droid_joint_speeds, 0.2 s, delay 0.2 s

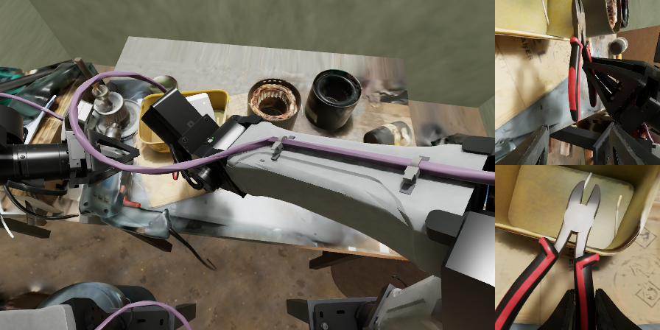R joints 50 103 67 -23 18 27, 322 69 114, 56 17 -81, 29 -96 0, 14. L joints 24 92 55 -61 61 23, 279 195 161, 30 -82 -48, -7 -52 85, 41. Camera 61 2 573, 43 -4 -90, -4 -100 2

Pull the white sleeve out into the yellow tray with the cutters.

[0.22, -0.22, -0.44, 0.08, 0.24, 0.39, 1.00, 0.17, 0.06, 0.20, -0.37, -0.06, 0.31, 0.53]
